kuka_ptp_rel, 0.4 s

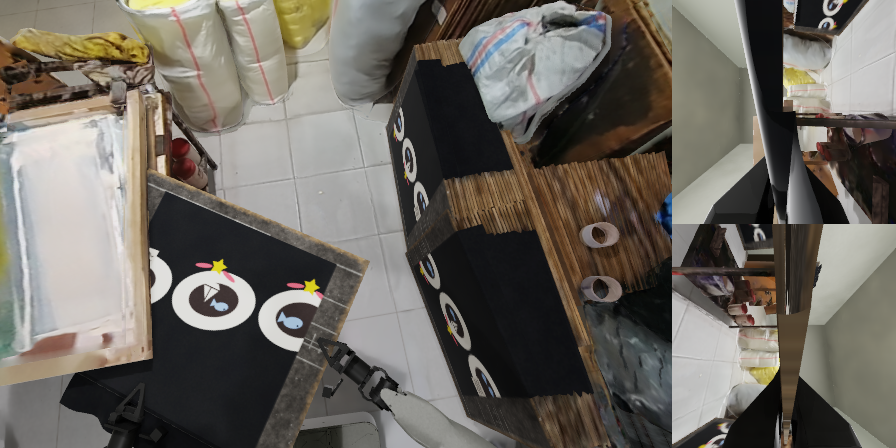R joints -6 -62 35 127 38 -3 -3, 492 -106 734, 70 72 -1, 1 0 100, 5. L joints 46 103 -91 -128 -15 10 -40, 436 382 733, 93 -36 -1, -1 0 -100, 5. Torso joints -625. Base. Camera 492 -173 1716, 32 -1 -95, -12 -99 -3

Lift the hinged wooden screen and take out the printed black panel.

R: PTP_REL {A1 -0.01, A2 0.01, A3 0.03, A4 0.01, A5 0.07, A6 0.09, A7 0.10}
R: GRIP(0.0)
L: GRIP(0.0)
SET_base({forward 2.9, left -7.7, turn_left -2.31})
